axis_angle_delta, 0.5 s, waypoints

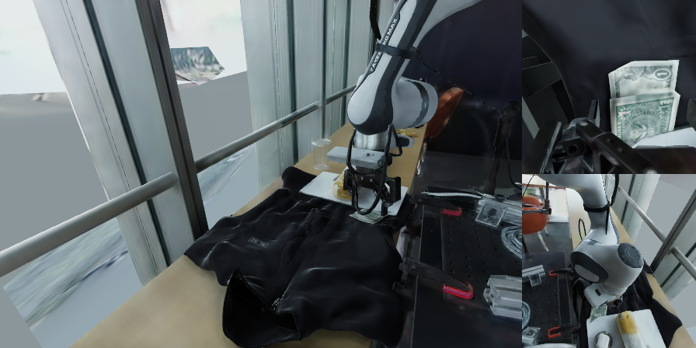R 456 -48 10, -8 14 -99, 94 -33 -12, 83. Camera 345 571 404, 54 -73 -42, -82 -56 -8

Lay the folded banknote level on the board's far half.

position: 0.2 0.0 -2.1; rotation: -0.70 -0.55 -0.46 0.8; gripper: 8.3
